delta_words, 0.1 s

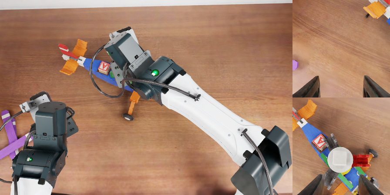R -58 669 356, -27 76 59, 92 1 40, 39. L -259 733 221, -29 72 63, 87 -7 48, 49. Camera 904, -1 93 36, 100 1 0

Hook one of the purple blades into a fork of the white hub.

R right 2 up 11 near 3 tipaway 1 cw 1 open 1 L left 24 down 11 near 7 ccw 14 tipright 1 open 1
